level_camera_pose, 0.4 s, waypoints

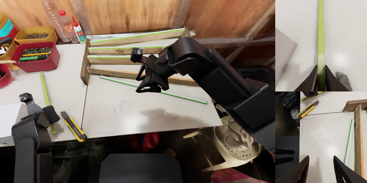R 7 338 233, -66 75 -1, 0 1 100, 46. L -379 501 194, -34 75 57, 86 0 52, 13. Base. Camera 535, 0 85 52, 100 0 0
R502584308434575499500501600046 L405625298466575557586500552013 B500500500

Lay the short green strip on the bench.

R502585309435576499500502600047 L415606294477573564593497537000
